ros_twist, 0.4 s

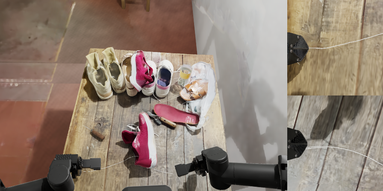R 280 -255 48, 2 -6 -100, 96 29 0, 0. L 241 324 48, 0 7 -100, -100 -10 0, 0. Camera 65 9 1195, 47 1 -88, 4 -100 1

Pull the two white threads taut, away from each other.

right_twist: {linear: {x: 0.015, y: -0.027, z: 0.051}, angular: {x: -0.12, y: -0.04, z: -0.12}}
right_gripper: {position: 0.000}
left_twist: {linear: {x: 0.018, y: 0.032, z: 0.042}, angular: {x: 0.11, y: 0.01, z: -0.05}}
left_gripper: {position: 0.000}
